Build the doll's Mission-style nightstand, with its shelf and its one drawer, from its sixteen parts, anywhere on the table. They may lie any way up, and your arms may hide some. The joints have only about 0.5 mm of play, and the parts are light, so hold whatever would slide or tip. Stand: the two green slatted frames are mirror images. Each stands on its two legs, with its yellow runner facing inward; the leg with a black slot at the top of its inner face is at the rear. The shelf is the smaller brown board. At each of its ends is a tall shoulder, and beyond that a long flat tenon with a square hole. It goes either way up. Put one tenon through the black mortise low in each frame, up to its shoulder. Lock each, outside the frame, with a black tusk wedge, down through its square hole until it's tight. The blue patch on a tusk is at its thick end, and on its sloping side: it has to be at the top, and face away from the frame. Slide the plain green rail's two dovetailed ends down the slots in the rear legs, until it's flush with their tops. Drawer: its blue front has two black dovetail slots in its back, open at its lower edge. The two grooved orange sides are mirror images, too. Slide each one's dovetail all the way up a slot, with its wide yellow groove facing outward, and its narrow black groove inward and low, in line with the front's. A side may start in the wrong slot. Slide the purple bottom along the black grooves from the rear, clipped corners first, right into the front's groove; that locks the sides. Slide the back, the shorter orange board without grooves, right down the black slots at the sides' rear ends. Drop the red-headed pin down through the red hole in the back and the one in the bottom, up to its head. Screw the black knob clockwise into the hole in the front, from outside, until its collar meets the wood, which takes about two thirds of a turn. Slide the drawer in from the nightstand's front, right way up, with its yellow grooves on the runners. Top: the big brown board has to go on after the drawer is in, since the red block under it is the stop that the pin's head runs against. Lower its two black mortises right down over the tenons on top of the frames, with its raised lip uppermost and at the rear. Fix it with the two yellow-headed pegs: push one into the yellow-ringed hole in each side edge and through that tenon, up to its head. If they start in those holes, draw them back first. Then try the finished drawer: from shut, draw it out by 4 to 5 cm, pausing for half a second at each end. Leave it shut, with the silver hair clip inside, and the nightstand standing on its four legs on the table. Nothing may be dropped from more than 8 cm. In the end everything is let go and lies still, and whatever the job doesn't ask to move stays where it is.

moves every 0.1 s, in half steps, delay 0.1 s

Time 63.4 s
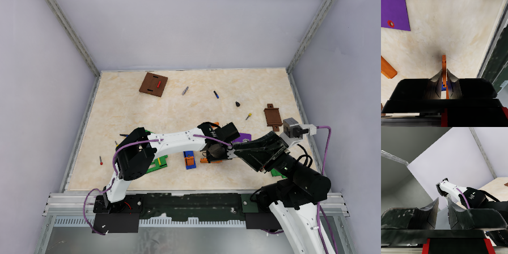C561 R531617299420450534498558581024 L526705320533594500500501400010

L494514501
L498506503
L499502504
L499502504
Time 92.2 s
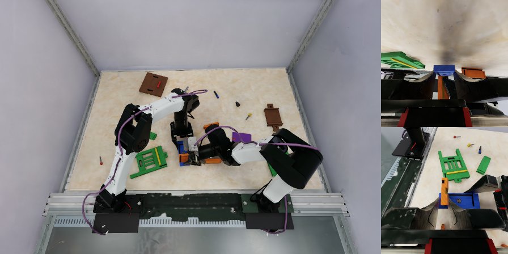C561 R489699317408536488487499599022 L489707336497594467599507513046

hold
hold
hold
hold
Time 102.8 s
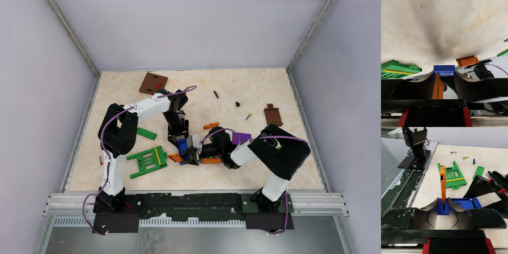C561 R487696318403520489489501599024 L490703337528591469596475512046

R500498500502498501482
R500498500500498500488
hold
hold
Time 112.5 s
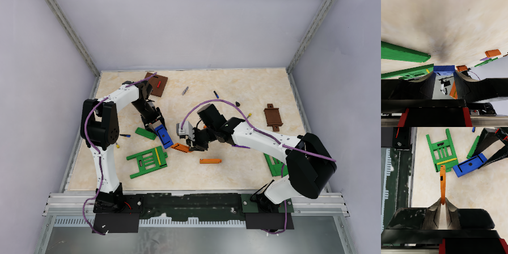C561 R498687328428569496496502600010 L464703356537590479586475545046

R569528530505498443491 L509498501
R569530530505498443491 L508498503
R569528530505500446491 L504498505
R570528532505500446491 L501498506
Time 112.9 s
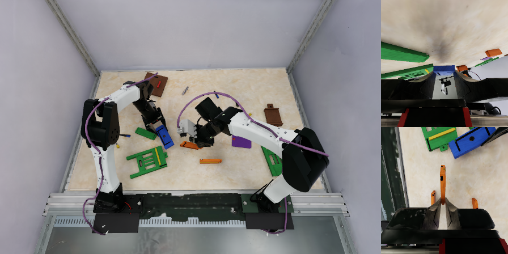C561 R507690331447585497498503600010 L465703356537590479586475544046

R570530535505500446491 L499498504
R566532537506500448491 L501498503
R549524528507498461491
R542522523505498467491
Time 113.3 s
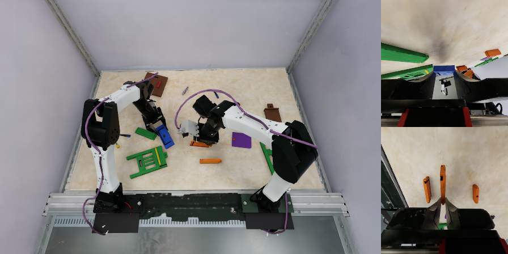C561 R519695336473596498501503600010 L465704356537590480586474544046

R532518524506496473491
R525518527507498476491
R516516523505498482491
R511518519504498486491
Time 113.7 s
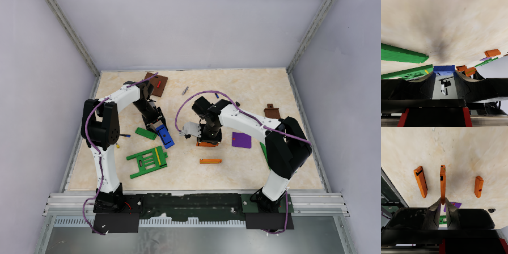C561 R524698337485599498501502600010 L465704356537590480586474544046

R504516519506496492491
R499516519504496493491
R498518518504496493491
R498520518503496495491
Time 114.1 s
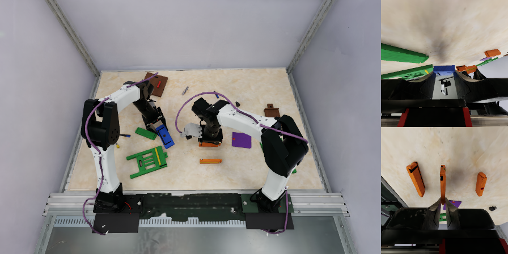C561 R526700338491600499502501600010 L465704356537590480586474544046

R498522518505496496491
R495516518506496499491
R492514516506496499491
R491512513
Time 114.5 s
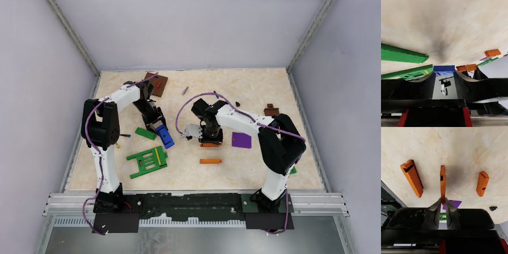C561 R527701339494600499502501600010 L465704356537590480586474544046

R489512512
R488510511
R488510511
R489508509
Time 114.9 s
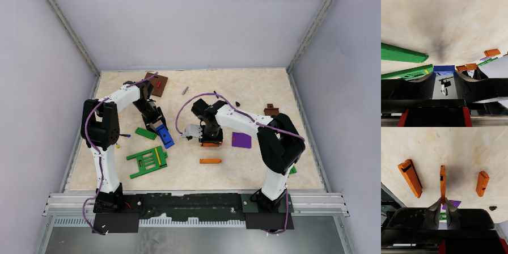C561 R527702339495600499502501600010 L465703356537591480586474544046

R492504509
R494500506
R498498503
hold
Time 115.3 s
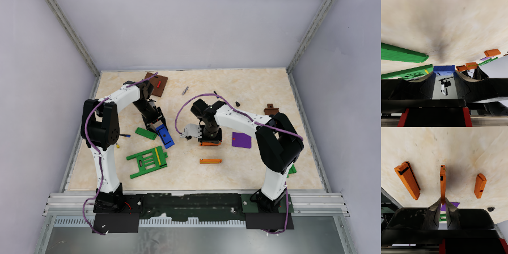C561 R526703341494600501500499600010 L465703356537591480586474544046

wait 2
R498504499
R498508499
R497512498
R498516496
R499516494
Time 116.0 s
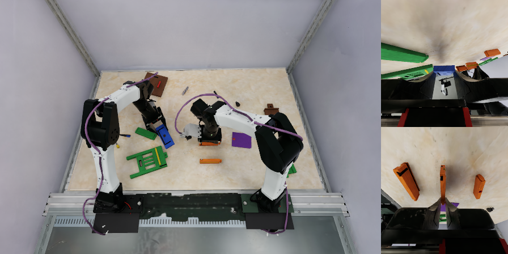C561 R526703341493600501500499600010 L465703356537591480586474544046

R501518491
R502520489
R505520489
R506518487
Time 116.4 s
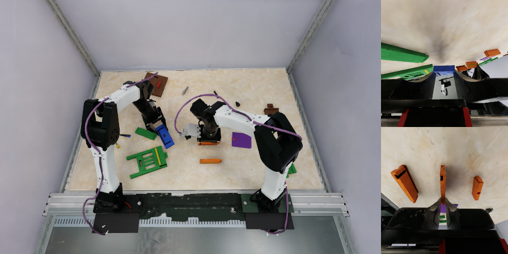C561 R525704342492600502500498600010 L465703356537591480586474544046

R506516487
R507514486
R507512486
R507512486
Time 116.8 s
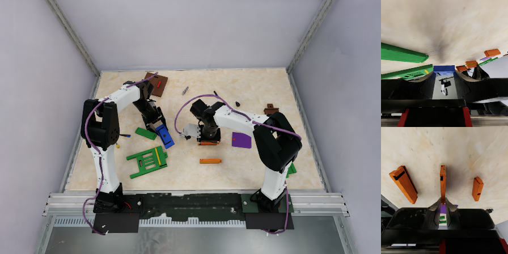C561 R525705342492600502500498600010 L465703356537591480586474544046

R506510487
R503504492
R499502494
hold
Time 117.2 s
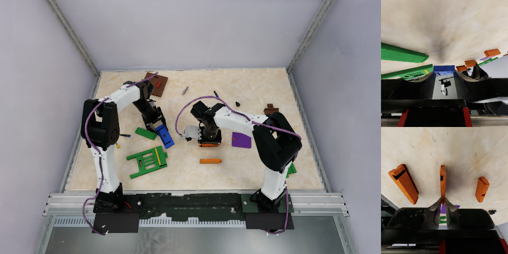C561 R526706341494600501500499600010 L465703356537591480586474544046

hold
R498492496
R497484493
R497488493
R499490494
R499494494
R499496494
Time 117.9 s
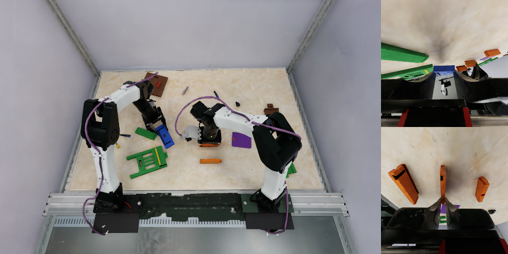C561 R526706341494600501500499600010 L465703356537591480586474544046

R498498496
R499502494
R499502494
R499502494
R498502496
R499502494
R499502494
R498500496
R498500496
R498500496
R498500496
R498500496
R498500496
R498500496
hold
R499492494
R497484493
R499486494
R499490497
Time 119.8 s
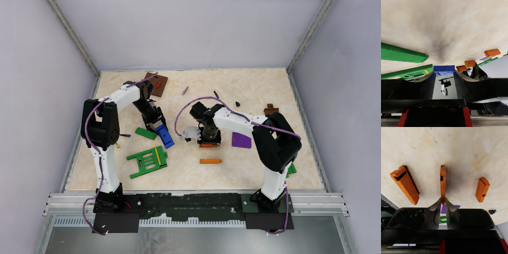C561 R526706340494600501500499600010 L465703356537591480586474544046

R504492501
R505496503
R505498503
R505500503
R505500503
R505500503
R505500503
R505500503
R505500503
R506500502
R505500503
R503500502
hold
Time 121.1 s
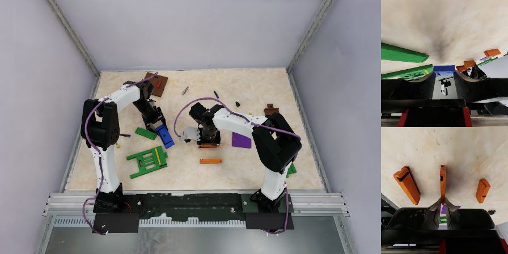C561 R525706339494600501499499600010 L465703356537591480586474544046

hold
R500500500498500499515
R502500501498500499515
R500500500498500499514
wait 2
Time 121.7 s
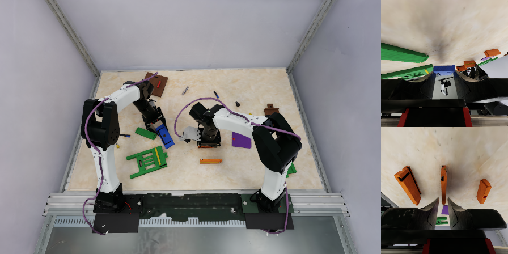C561 R525707339493600500500500600024 L465703356537591480586474544046

hold
R501496503
R501484506
R500474507
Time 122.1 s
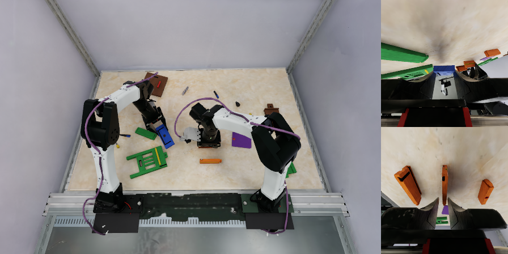C561 R526707338494600499500501600024 L465703356537591480586474544046

R497458508
R493446510506498502500
R496438509506498502500
R497432508506500502500
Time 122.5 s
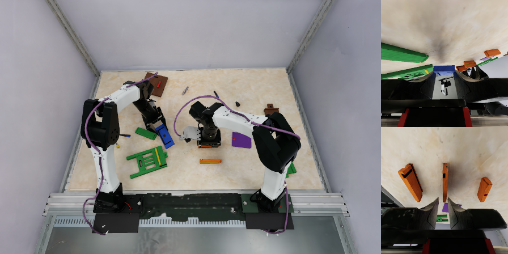C561 R525704339495600498500502600024 L465703356537591480586474544046

R500442507508500503500
R500452507508500503500
R501464506509500504500
R500470507509500504500
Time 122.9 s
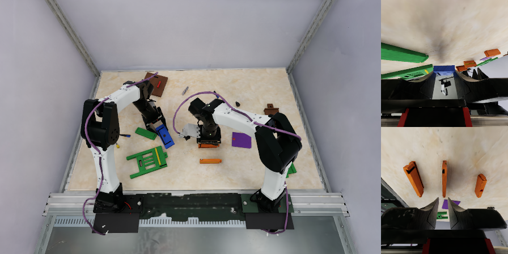C561 R526700338496600497500503600024 L465703356537591480586474544046

R498470511509500504500
R497470512509500504500
R495474511509500504500
R496480509508500503500
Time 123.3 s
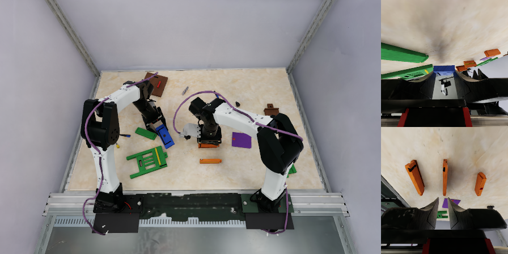C561 R526697339495600499500501600024 L465703356537591480586474544046

R498492506
hold
hold
hold
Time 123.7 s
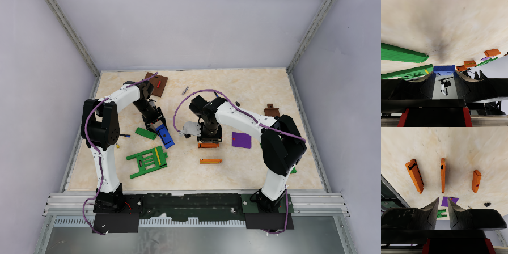C561 R526696340494600501500499600024 L465703356537591480586474544046

R497504501
R498504499
R498504499
R498504499
R498504499
R498504499
R498504499
R488506499499500497500
R479508498499500494500
R475510498498500492500
R482518495497502491500
R493520493495502489500
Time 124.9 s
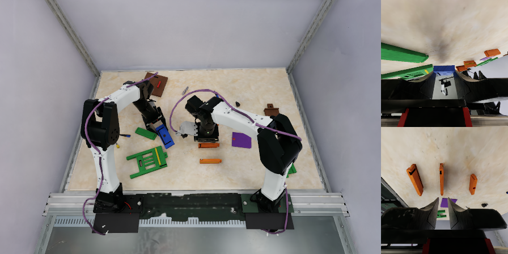C561 R522696340495600502499498600024 L465703356537591480586474544046

R497522493497504491500
R498520496497502491500
R496522495498502492500
R497516498499502494500
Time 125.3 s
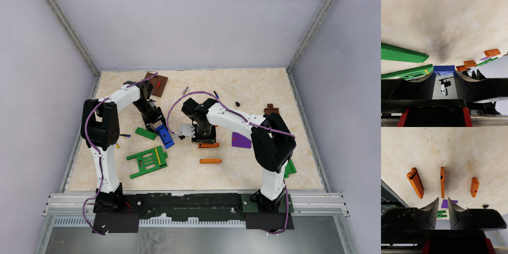C561 R521699340498600501500499600024 L465703356537591480586474544046

R499512497
R501508498
R500508500
R500508500
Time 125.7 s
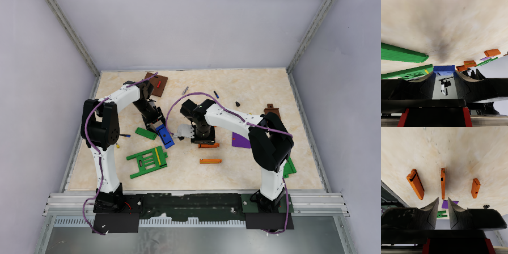C561 R520699339500600501500499600024 L465703356537591480586474544046

R500508500
R500506500
hold
hold
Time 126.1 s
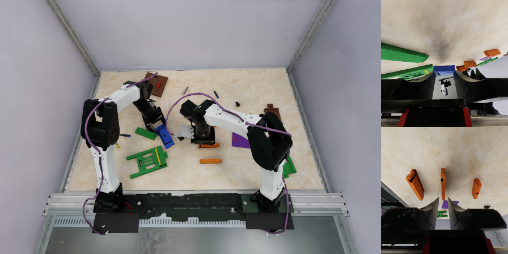C561 R520700339501600500501500600024 L465703356537591480586474544046

hold
R500512500
R500520500
R501528498
R503526495
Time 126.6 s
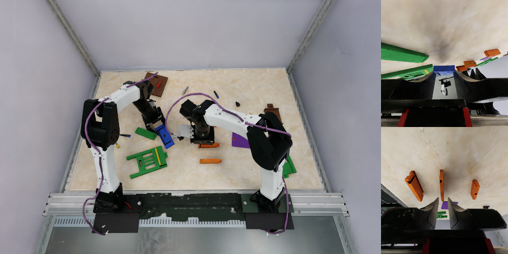C561 R519701340499600502501498600024 L465703356537591480586474544046

R507526493
R507526493
R508528491
R508530491
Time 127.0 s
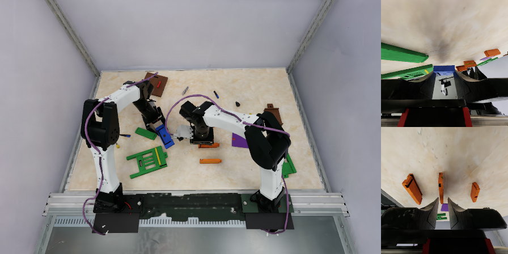C561 R519704341499600502501498600024 L465703356537591480586474544046

R508528491
R508522491
R510516492
R510512492
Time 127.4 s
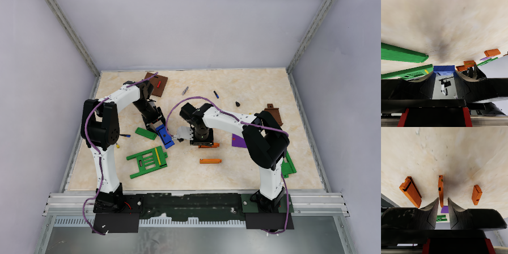C561 R519706341499600502501498600024 L465703356537591480586474544046

R510510492
R511510491
R511510491
R510508492
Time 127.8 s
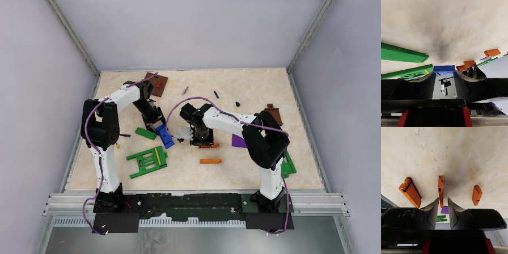C561 R520707340500600502501498600024 L465703356537591480586474544046

R506504494
hold
hold
hold
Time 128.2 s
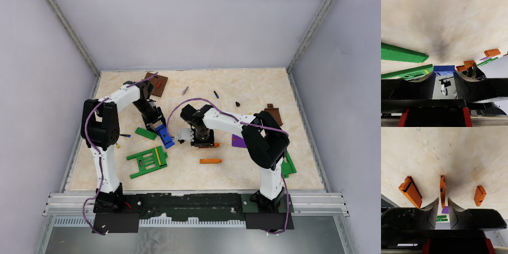C561 R520707339501600501501499600024 L465703356537591480586474544046

hold
R500500500500500500476
R500500500500500500476
R500500500500500500485
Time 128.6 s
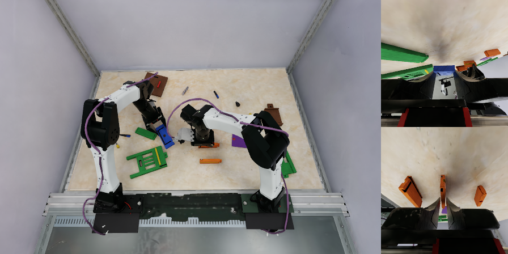C561 R520707339501600501501499600010 L465703356537591480586474544046

R499500502500500500491
R499500502500500500491
R499500502500500500491
R499480502
R501462503
R501446503
R498430503
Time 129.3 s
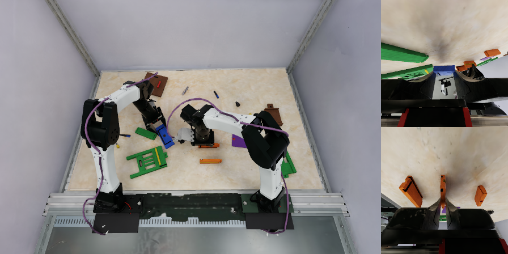C561 R520707339501600500501500600010 L465703356537591480586474544046

R498440503
R499452502
R501462498
R499464502
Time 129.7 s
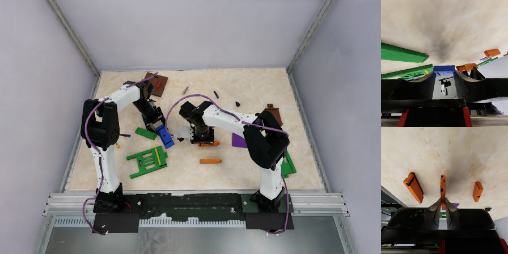C561 R520703339502600499501501600010 L465703356537591480586474544046

R497466505506500506491
R494466506506500506491
R494468506506500506491
R494474506504500505491
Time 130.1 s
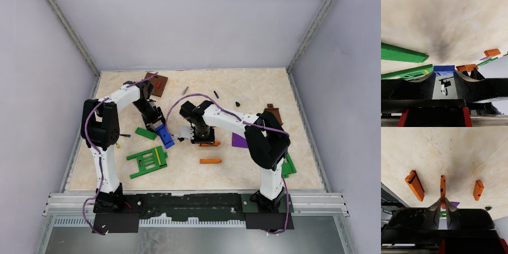C561 R520700339501600500501500600010 L465703356537591480586474544046

R498488503
hold
R502506497
R501506498
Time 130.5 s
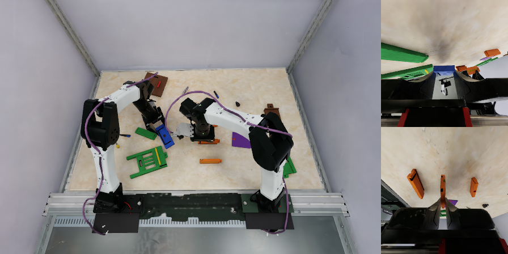C561 R520698340500600501501499600010 L465703356537591480586474544046

R501506498
R501506498
R501506498
R501506498
R501506498
R501506498
R501506498
R504514501
R506520502
R508524503
R505530503
R502532504
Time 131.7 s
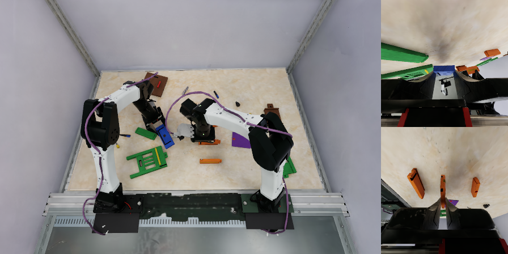C561 R521699339501600500501500600010 L465703356537591480586474544046

R499534504
R499536504
R499530504
R499526504
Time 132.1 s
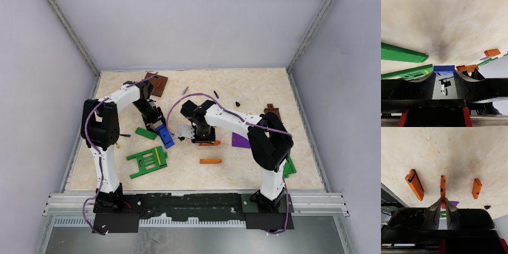C561 R521701339500600501501499600010 L465703356538591480586474544046

R499520504
R501518503
R501518503
R502518501
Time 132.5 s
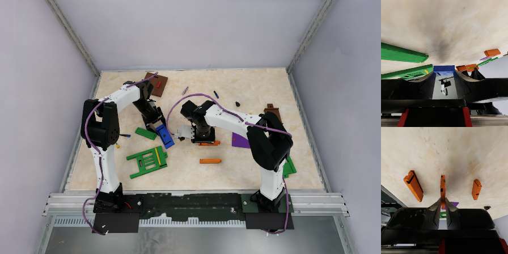C561 R521702340500600501501499600010 L465703356538591480586474544046

R500516500
R500512500
R497504501
hold
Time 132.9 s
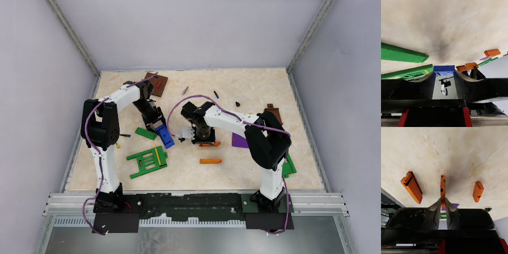C561 R521704340501600500500500600010 L465703356538591480586474544046

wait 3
R500502500501500498491
R500508500
R502512501
R503516502
R504516501
